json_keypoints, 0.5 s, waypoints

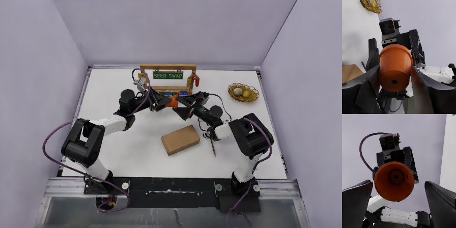R 348 -22 206, 57 81 11, -2 15 -99, 83. L 351 24 220, 47 -88 -5, -20 -16 97, 49. Camera -149 10 974, 50 0 -87, 1 -100 1
{"right": {"points": [279.1, -119.1, 193.0, 349.2, -29.7, 257.1, 346.7, -13.9, 155.6]}, "left": {"points": [294.2, 129.7, 225.6, 343.8, 18.5, 253.2, 357.5, 29.4, 186.7]}}

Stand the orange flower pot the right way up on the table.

{"right": {"points": [285.4, -116.0, 198.7, 354.8, -27.2, 264.8, 353.1, -10.2, 162.5]}, "left": {"points": [294.2, 129.7, 225.7, 345.3, 19.6, 246.1, 356.1, 28.2, 194.0]}}
